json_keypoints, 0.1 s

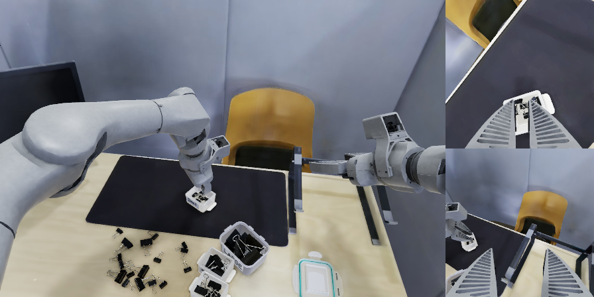R 595 -211 290, 70 32 -64, 42 -91 0, 88. L 685 107 58, 31 -5 -95, -76 -61 -22, 22. Camera 20 12 800, 76 5 -65, 9 -100 3
{"right": {"points": [511.7, -249.1, 366.8, 572.8, -161.4, 289.8, 618.1, -259.9, 289.9]}, "left": {"points": [646.9, 113.0, 171.8, 668.6, 94.4, 53.3, 700.6, 120.3, 62.7]}}

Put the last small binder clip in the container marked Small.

{"right": {"points": [511.6, -248.9, 366.7, 572.1, -160.4, 289.7, 618.2, -260.4, 289.7]}, "left": {"points": [647.6, 112.7, 177.3, 669.7, 94.4, 58.9, 701.2, 119.7, 68.2]}}
